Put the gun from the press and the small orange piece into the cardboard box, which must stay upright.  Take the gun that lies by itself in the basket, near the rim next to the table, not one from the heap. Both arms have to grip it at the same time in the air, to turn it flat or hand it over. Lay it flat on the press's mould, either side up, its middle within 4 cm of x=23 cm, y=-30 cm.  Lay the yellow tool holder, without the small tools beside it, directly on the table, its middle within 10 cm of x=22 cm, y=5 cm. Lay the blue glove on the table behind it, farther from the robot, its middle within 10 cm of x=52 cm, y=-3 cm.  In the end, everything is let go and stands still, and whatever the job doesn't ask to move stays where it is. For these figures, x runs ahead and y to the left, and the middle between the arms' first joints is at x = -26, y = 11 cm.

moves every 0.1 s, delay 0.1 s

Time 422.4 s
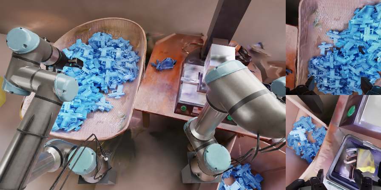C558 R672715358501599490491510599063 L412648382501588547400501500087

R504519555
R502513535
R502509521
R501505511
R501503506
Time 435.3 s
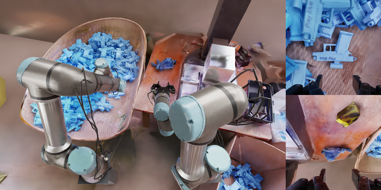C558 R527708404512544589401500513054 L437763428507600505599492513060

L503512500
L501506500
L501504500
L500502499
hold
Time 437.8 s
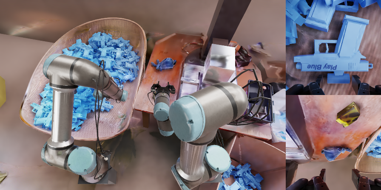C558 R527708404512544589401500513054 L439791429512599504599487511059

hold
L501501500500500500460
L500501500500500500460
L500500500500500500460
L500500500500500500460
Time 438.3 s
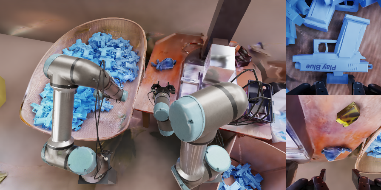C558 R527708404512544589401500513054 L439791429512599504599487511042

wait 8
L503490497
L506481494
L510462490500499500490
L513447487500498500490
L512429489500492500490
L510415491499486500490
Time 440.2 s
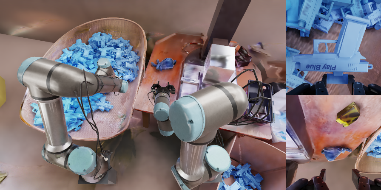C558 R527708404512544589401500513054 L444753426510599505593489535042

L533399502497466502490
L552412502497465502490
L568424502497465502490
L583443501498467502490
L593457501498469502490
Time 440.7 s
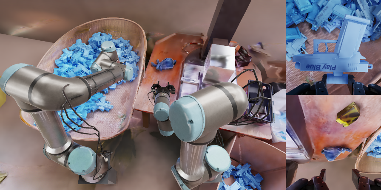C558 R527708404512544589401500513054 L458727427506600504575493566042

L600469501498471502490
L603478501498473502490
L605483500498474502490
L606486500498474501490
L607487500498474501490
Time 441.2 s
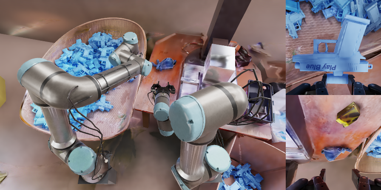C558 R527708404512544589401500513054 L489718429503600503553496585042

L607487500498474501490
L606487500498474501490
L605488500497475502490
L595489500498477502490
L586490500498480502490
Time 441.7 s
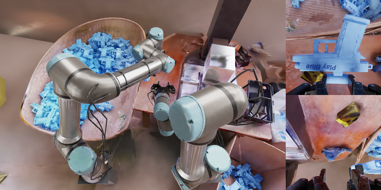C558 R527708404512544589401500513055 L520715430501600501528498596042

L567492500498484501490
L551494500499488501490
L533496500499492500490
L519498500500495500490
L510499500
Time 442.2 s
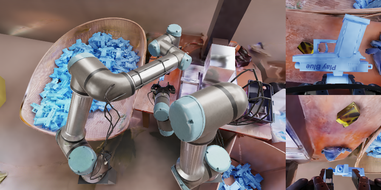C558 R527708404512544589401500513055 L537713431500600500514500599042

L505500500
L502500500
hold
hold
hold
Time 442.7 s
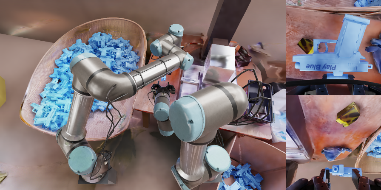C558 R527708404512544589401500513055 L539713431500600500513500599042

hold
R502503508500500502500
R503506517500501504500
R504507525500501504500
R505508531500501505500
R505507532500501503500
R505506532
R505505529
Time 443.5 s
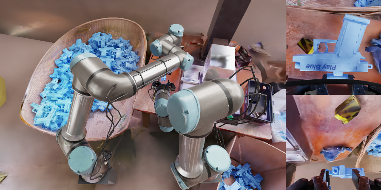C558 R528710412511545589401496514055 L539713431500600500513500599042

R505504526
R504503518
R503502512
R501502507500500500460
R501502504500500500460
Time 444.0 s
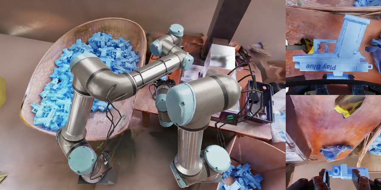C558 R529710418511545589401496514055 L539713431500600500513500599042

R500502502500500500460
hold
R500501501500500500460
R501501500499500500468
R501501500499500500468
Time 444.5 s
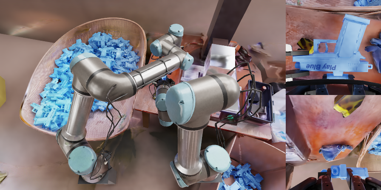C558 R529710418510545589401496514032 L539713431500600501513499599042

R501501500499500500468
hold
hold
hold
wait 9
L500500499499500500515
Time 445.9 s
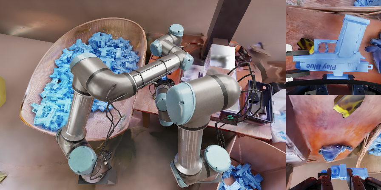C558 R528711418510545589401496514032 L539713431500600501513499599042

L500499499499500500515
L500499499499500500515
L500499499499500500515
L500500500500500500514
hold
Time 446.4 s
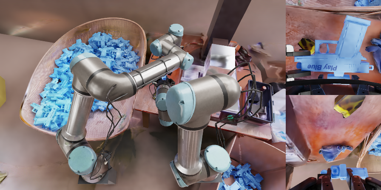C558 R529711418510545589401496514031 L539712430500600500513500599057

hold
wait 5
L499490499
L500480499
L497461499
L495443500
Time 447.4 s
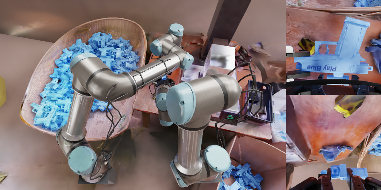C558 R529711418511545589401496514031 L539710431500600500513500599057

R508501491500506500490 L478434501
R516501483500511500490 L461430501
R531502467500521500490 L442435502
R543503454500529500490 L429441501
R558504444500534500490 L428450501
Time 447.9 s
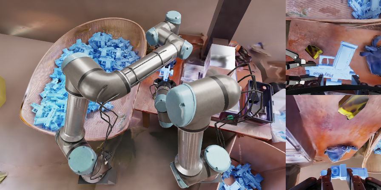C558 R534711413521546587403496525031 L529692431500600500513500599057

R570505438500538500490 L430459500
R580505443500534500490 L444468500
R587505449501530499490 L456476500
R591506462501521499490 L471484500
R593506473500514499490 L483490500
